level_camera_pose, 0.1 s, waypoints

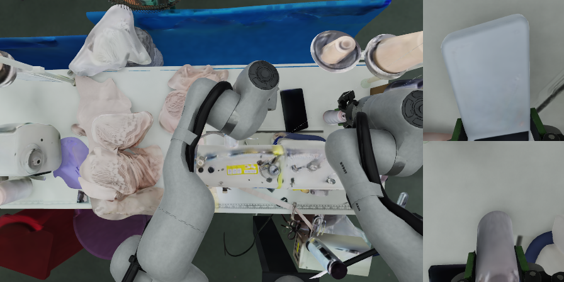R 360 808 35, 3 100 1, 26 0 -97, 43. L 19 861 58, -17 97 -15, 66 0 -76, 69. Camera 909, -6 100 -6, 100 6 0
R590702259503600501526500403043 L505715264483597485566500424069

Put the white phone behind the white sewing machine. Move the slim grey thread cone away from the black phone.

R592703259503600501528500404003 L507717264483597485563500422028
